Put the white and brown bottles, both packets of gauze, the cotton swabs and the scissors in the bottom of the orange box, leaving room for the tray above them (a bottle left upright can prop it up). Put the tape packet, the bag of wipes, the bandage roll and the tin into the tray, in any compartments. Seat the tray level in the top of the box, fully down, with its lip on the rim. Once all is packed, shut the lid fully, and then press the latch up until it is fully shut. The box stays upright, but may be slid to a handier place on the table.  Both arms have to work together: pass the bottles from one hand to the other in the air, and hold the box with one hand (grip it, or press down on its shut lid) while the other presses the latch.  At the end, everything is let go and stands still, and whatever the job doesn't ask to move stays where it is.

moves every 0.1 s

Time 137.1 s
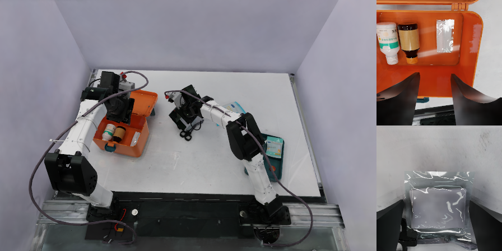C559 R490742406454582533559500581081 L430701381509591540597501478039

R501476499
R504465499
R504455503
R514452505505500503490 L514500497500502499500
R523450509508500506490 L529500493500504499500
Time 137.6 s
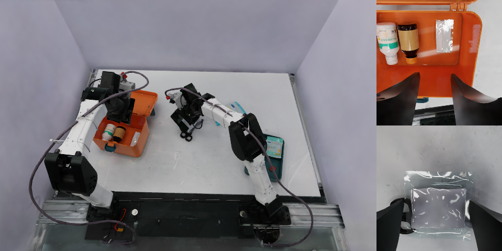C559 R494738401459587527559503581081 L431701381509591540597501476039

R532453509509500507490 L542500490500506499500
R528464511508499507490 L534500491500504499500
R529473511508499506490 L532500491501503499500
R528479508508497506490 L531500491501502499500
R533481504508496506490 L538500490501503500500
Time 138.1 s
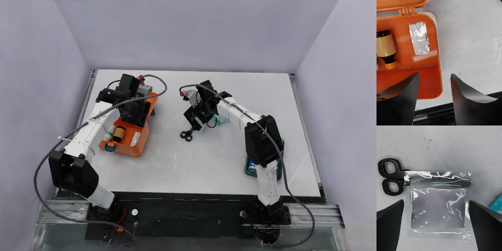C559 R509732397459587528561504579081 L447701377514591538594500466039

R522476510510496507490 L532500491
R522471515512496509490 L531504496501502499500
R525471516512497509490 L531508502502502499500
R532475511511497508490 L537512506502503499500
R524476513510497507490 L532513506501503500500
